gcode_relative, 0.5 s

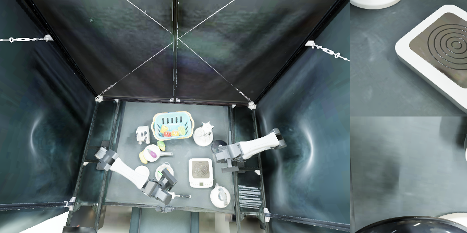R 39 -320 132, 20 3 -98, -15 99 0, 23. L -157 -12 104, 54 -60 -59, -72 -69 4, 39. Camera -268 -30 1331, 39 1 -92, 2 -100 0

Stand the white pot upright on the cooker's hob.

T1 G91 G1 X0.0 Y0.0 Z0.0 A0.0 B0.0 C0.0 S0.0
T2 G91 G1 X-1.5 Y-1.4 Z0.4 A-0.6 B0.0 C0.4 S38.7
